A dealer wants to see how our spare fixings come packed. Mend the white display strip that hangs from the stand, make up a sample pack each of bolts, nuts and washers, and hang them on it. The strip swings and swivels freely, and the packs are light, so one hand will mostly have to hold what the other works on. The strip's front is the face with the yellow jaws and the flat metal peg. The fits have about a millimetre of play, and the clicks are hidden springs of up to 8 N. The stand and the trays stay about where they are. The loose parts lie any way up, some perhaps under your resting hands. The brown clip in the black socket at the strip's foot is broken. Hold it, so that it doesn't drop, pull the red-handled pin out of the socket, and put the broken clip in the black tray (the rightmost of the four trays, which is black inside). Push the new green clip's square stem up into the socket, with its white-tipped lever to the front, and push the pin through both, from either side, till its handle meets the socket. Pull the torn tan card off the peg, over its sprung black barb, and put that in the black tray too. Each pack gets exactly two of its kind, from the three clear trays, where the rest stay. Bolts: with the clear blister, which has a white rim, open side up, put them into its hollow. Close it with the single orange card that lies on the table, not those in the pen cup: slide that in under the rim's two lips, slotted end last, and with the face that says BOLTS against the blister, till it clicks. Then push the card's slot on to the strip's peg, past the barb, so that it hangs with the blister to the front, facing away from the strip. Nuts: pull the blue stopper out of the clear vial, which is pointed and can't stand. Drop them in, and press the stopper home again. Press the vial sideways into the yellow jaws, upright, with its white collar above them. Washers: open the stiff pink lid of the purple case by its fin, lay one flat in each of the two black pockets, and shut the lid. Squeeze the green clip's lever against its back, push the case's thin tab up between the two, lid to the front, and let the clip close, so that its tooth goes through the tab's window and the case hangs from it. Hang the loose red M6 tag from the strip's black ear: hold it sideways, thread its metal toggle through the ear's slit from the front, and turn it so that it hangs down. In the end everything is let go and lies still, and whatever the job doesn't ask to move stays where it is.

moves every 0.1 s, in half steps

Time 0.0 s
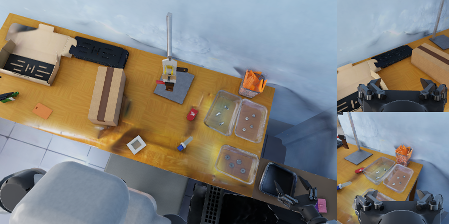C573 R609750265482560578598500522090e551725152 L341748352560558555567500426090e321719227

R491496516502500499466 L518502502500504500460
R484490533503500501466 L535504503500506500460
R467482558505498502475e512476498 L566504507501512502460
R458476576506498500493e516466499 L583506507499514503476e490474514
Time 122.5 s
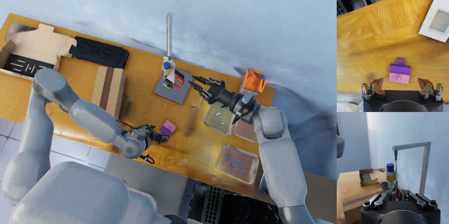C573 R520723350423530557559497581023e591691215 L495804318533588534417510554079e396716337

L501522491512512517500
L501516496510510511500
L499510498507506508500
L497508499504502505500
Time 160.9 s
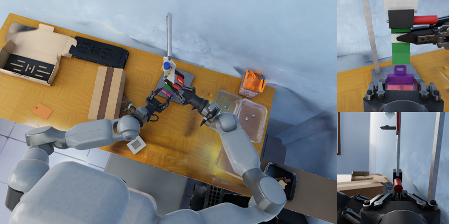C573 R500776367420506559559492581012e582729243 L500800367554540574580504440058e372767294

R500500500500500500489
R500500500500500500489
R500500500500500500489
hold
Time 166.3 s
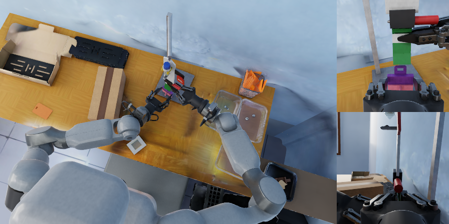C573 R500776367420506559559492581012e582729243 L500800368554539575580504440058e372767294

L508492506505500496490
L509488501
L506484498
L504482499
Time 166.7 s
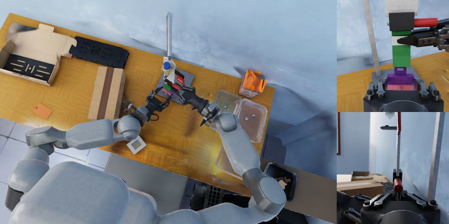C573 R500776367420506559559492581012e582729243 L500799368554537575580504440058e373767294

L504478499
L503478501
L502478499
L503486501
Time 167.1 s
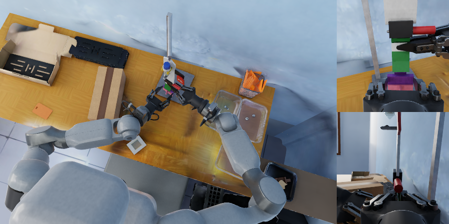C573 R500776367420506559559492581012e582729243 L501796368554537575580504440058e373767295

L503492501
L501494502
L501496502
L503496501
L503496501
L503496501
L503496501
L503496501
L502496499
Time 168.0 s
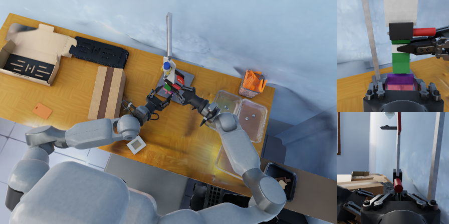C573 R500776367420506559559492581012e582729243 L501795368554537575580504440058e373767295

hold
R500500500500500500540
R500500500500500500540
R500500500500500500538
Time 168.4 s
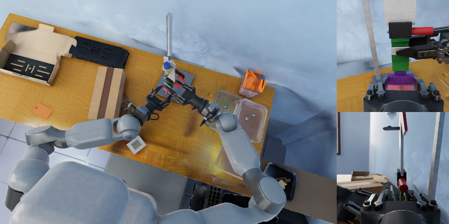C573 R500776367420506559559492581044e582729243 L501795368554537575580504440058e373767295

R500500500500500500518
R500500500500500500506
hold
hold
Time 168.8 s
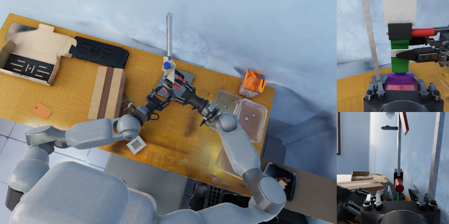C573 R500776367420506559559492581055e582729243 L501795368555537575580504440058e373767295

hold
hold
hold
hold
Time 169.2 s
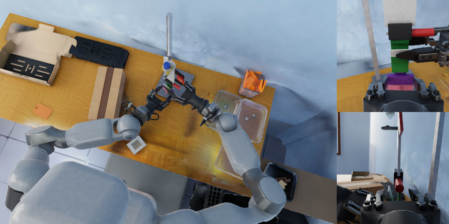C573 R500776367420506559559492581055e582729243 L501795368555537575580504440058e373767295

hold
hold
hold
hold
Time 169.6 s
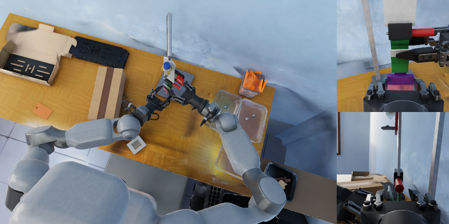C573 R500776367420506559559492581055e582729243 L501795368555537575580504440058e373767295

hold
hold
hold
hold
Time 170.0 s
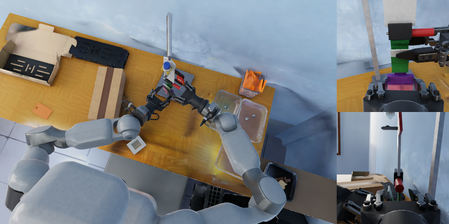C573 R500776367420506559559492581055e582729243 L501795368555537575580504440058e373767295

hold
hold
hold
hold
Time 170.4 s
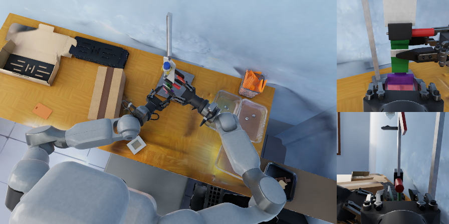C573 R500776367420506559559492581055e582729243 L501795368555537575580504440058e373767295

hold
hold
hold
hold
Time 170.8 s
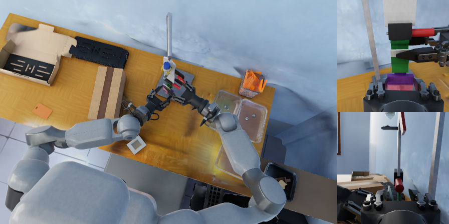C573 R500776367420506559559492581055e582729243 L501795368555537575580504440058e373767295

hold
hold
hold
hold
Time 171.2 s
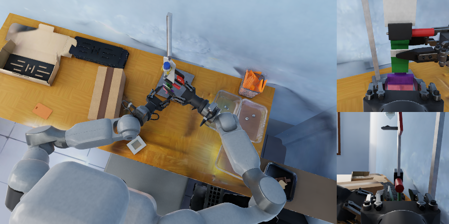C573 R500776367420506559559492581055e582729243 L501795368555537575580504440058e373767295

hold
hold
hold
hold
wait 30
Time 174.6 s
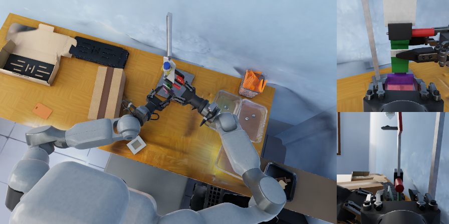C573 R500776367420506559559492581055e582729243 L501795368555537575580504440058e373767295

R500500500500500500534 L500500500500500500521
R502500499500500500534 L497500499500500500521
R517500488500500500525 L488494485500500500519
R530498477500500500508 L478488474498500501506
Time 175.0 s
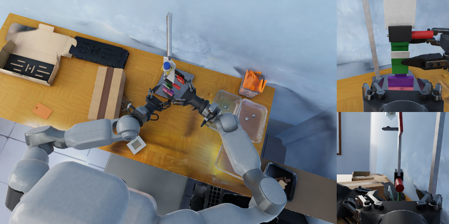C573 R501776366419506559558492581088e583728241 L500794366555537575580504440077e371766295

R555498458497502497500 L457482460497502503500
R570498444494504494500 L439472453498504505500
R543510441473506476500 L406466467497510516500
R508522444457508460500 L386464482495516523500
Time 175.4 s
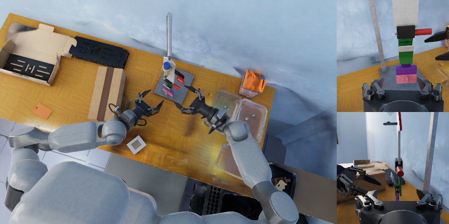C573 R510780356423525559560497580089e587720231 L485790359555544571576509436078e356758292

R476500449457506456500 L372458504496518525500
R468500456457508456500 L375456507496518525500
R459502455458506457500 L372458510497518528500
R453502455458504457500 L374460508497518528500
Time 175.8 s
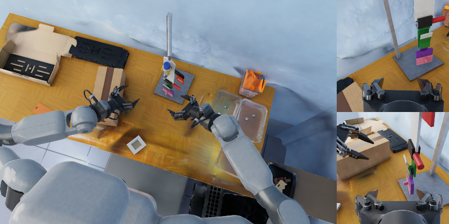C573 R506785345443567547566504575089e589710231 L459783359554558561563519425078e334734291

R432512439464504462500 L372466508495518529500
R409522421469504464500 L368472505494520532500
R400540399472502469500e470360635 L368482503495520535500
R417548393473502465500e452380643 L365492502494522538500
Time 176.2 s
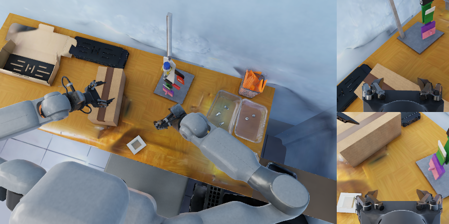C573 R491791330462587533573506568089e585698250 L434779358548573549544528415078e321708283

R417550389475500464500 L366500498492524539500
R410548393477500470500 L358502500493522541500
R412544403480498477500e402470639 L361508495491522541500
R419538418481498481500e389458631 L363508496491522541500
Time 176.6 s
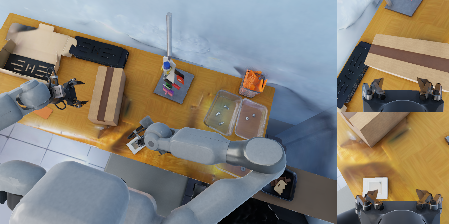C573 R476801311481596519577503564089e571690275 L406780356533588536519531407078e318694274

R448530440487498481500 L366514493491524541500
R456524452491498486500 L367522489492526543500
R469518464493498492500e428474554 L369532482490526544500
R474514473494498494500e437468543 L369534477488528544500e504458501
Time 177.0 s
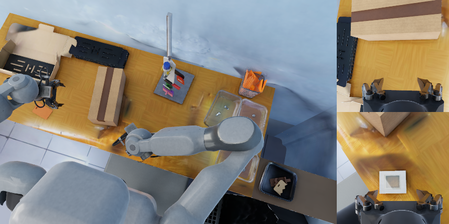C573 R468805302488599512577501564089e556685289 L380785353510596526490527404078e317688271

R490508489497498492500 L380554470487528547500e507472514
R492504494 L390570464488530551500
R497502499 L420576458487528543500
L438570460487524536500
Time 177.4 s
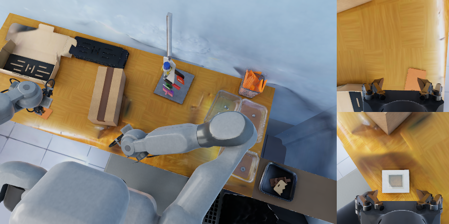C573 R467806300491599511576500565089e551683292 L360797347482596520464512408078e318688275

Re489482504 L453556468491518529500
Re487480505 L463546473493514522500
L469532479493510517500
L477526483493506511500
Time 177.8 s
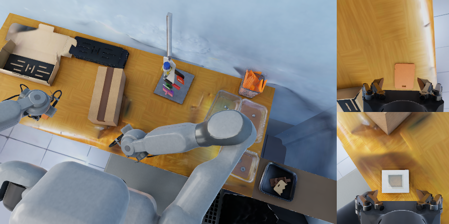C573 R467806301491599511576500565089e549681293 L353805343470594518454502411078e318694277

L484516491498504507500
L487510494
L494506494
L497502497
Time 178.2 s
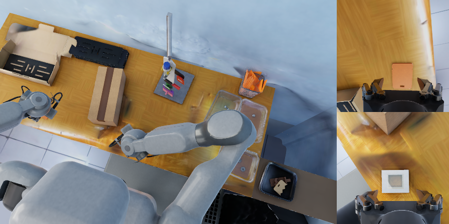C573 R467806301491599511576500564089e549681293 L351807342468593518453501412078e318695277

L497502497
L497500497
L497500497
L497502497
L495502498
L495500498
L495500498
L496500499
L497500499
L497500497
L497502499
hold
R496518499 L491518499498500501500
R494534500 L485534499
R493548498 L478546499
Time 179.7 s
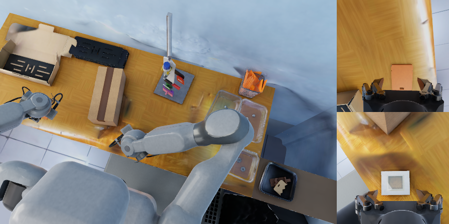C573 R466809301491599511577500564089e548683294 L351810342468593518452501412078e318696277

R494552500 L477548501497500503500
R496544499 L481540500
R496532499 L485532499
R496520499 L487518500
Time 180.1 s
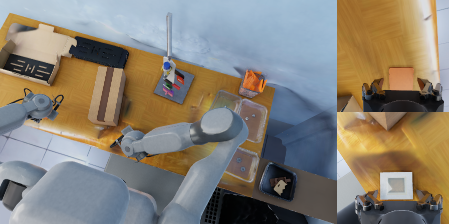C573 R465817302491599511577500564089e546689296 L348818343467593517452499412078e319702278

R497512499 L491512499
R499506498e508514497 L494506500
Re508512497 L495504498
L497502497
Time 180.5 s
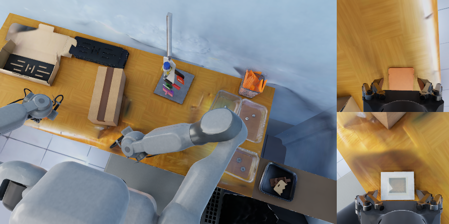C573 R465819301491599511576500564089e546691296 L347819344467593517452499412078e319703278

L497502497
L497502497
L497502497
L497502497
L497502497
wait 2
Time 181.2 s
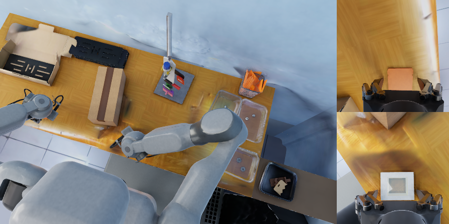C573 R465819301491599511576500564089e546691296 L347819343467593517452499412078e319703278

hold
hold
R500500500500500500460 L498500501500500500460
R500500500500500500460 L498500501500500500460
R500500500500500500460 L499500498500500500460
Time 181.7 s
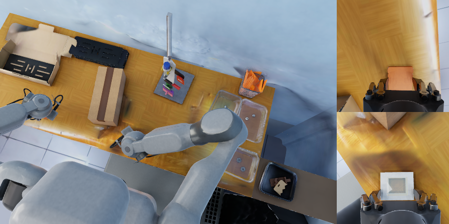C573 R465818302491599511576500564074e546691296 L347819344467593517452499412055e319702278

R499500498498500501460 L501502497499500498460
R500500500498500501460 L501504497499500498460
R500500500500502500460 L501504497500500500460
R500482500 L501484497
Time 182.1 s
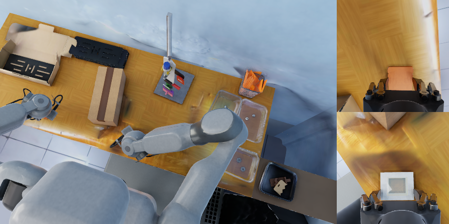C573 R465818302491599511577500564074e547691296 L347818343467593517453499412055e319701278

R499464498 L501466497
R510436505504496505490 L511436502500508500490
R522420509507494508490 L523418511500514500490
R562418521516492522490 L562414521502534499490
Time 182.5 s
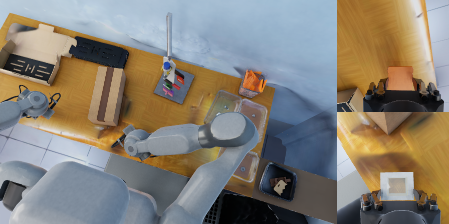C573 R467806302485598514573502568074e556683287 L350806344468593518446498416055e318694277

R593422529524486532490 L593418529502552499490
R626432528525490536490e667450271 L613422529501560497490
R629434530526492538490e629464248 L613424533503560497490
R636436532527490535490 L617426532503562497490
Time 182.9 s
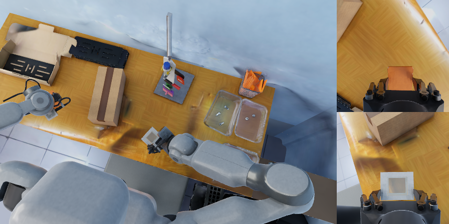C573 R487793307458587525561506579074e583677248 L371792349479593529416498446055e318695277

R631434535526492538490 L614426530504562499490
R631436542526494538490 L621442520504558499490
R629434544528492539490 L629456506501554497490
R628436540528490539490 L636476489501550496490e538642536
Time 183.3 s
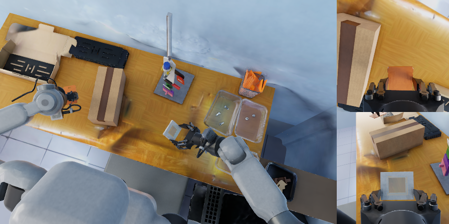C573 R509779312432566532548507587074e590687212 L395782351492593535401498484055e321711282

R630440540528490537490 L634484483503546497490e546610548
R617452534523490530490 L634496473501544497490
R602464526519490523490 L633494475502546499490
R575476521512492517490 L631494474502546499490
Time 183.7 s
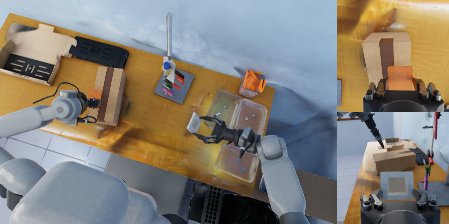C573 R530768318417543535540502592074e590689211 L422781346505593536401499516055e332725295

R559484518509494514490 L629494475502544499490
R539488510508494510490 L627498471502544499490
R530494507504496507490 L627502469502544499490
R516494505502496506490 L622514460500540500490e581518569
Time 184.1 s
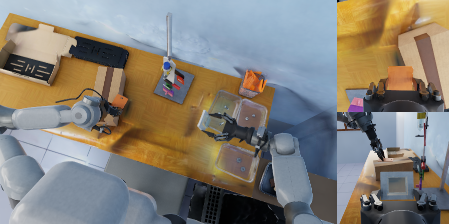C573 R538765320413535534537500593074e590688218 L448782339517593533411500546055e346730310

R510496505 L617522453500536500490e585520564
R503498503e500508500 L608532444501534502490
Re501510496 L605538436500532500490
L604542433500532500490
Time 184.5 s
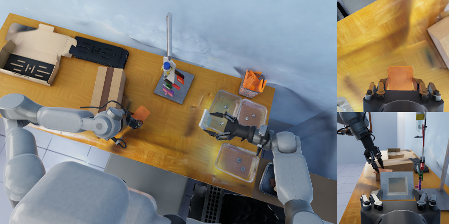C573 R539765320412534534536500593074e591689219 L470788327524593529425499566055e364736320

L603544431500532500490e592522534
L604544433500532500490e596512534
L602540440501530502490
L601542438501530502490
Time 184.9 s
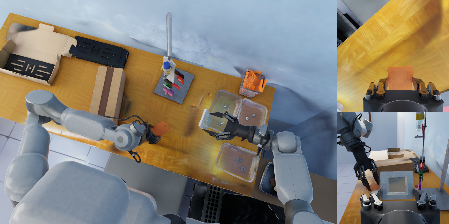C573 R539765320412534534536500593074e591689219 L492797313530593523441499581055e383741325

L603542437500530500490
L601546436501530502490e602498514
L601544438501530502490e606486514
L587542453503526501490
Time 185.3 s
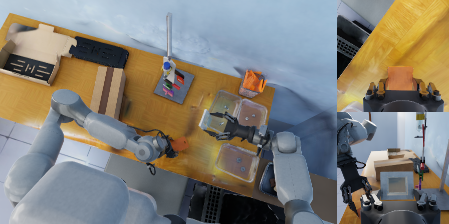C573 R539765320412534534536500593074e591689219 L513805299535592515461500592055e403742326

L570546463501520502490
L542552479501512502490e547486503
L519552489e531476510
L504542507
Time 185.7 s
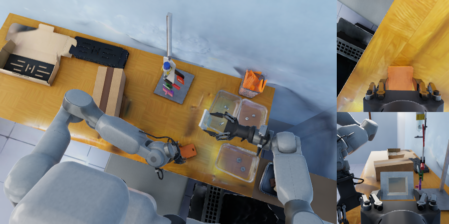C573 R539765320412534534536500593074e591689219 L521815294535593513468499595055e413741327

L501530504
L501518502e511472513
L500512500e515462518
Re500508494 L503502508
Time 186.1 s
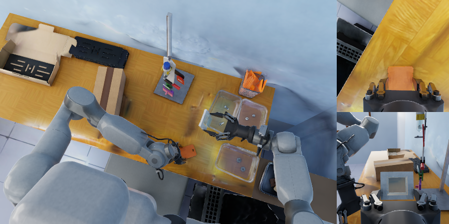C573 R539765320412534534536500593074e591689219 L521818294535593513468499595055e415737328

Re500508494 L499500504
hold
hold
hold
hold
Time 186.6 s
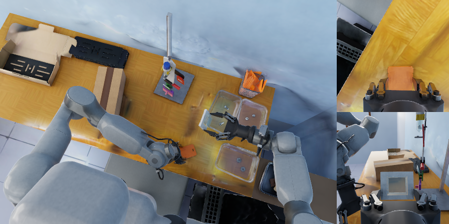C573 R539765320412534534536500593074e591690218 L521818295535593513468499595055e415737328

L499500503500500500535
L501498502500500500535
L501482502500500500531
L501466502500500500513e508462516
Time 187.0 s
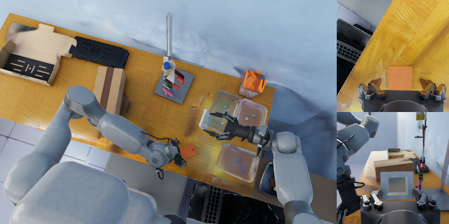C573 R539765320412534534536500593074e591690218 L520817295534593513468499595088e415735329

L504436507501504496500e500444525
L506418513501506491500
L508402529499518477500
L507392544499528466500
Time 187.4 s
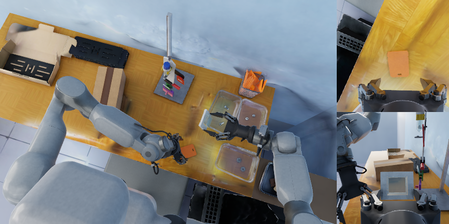C573 R539765320412534534536500593074e591690218 L522801298546589508477503597089e408724334

L501390563502530461500e376412526
L505390558500534458500e381406516
L501392565500534458500
L498396568501532460500
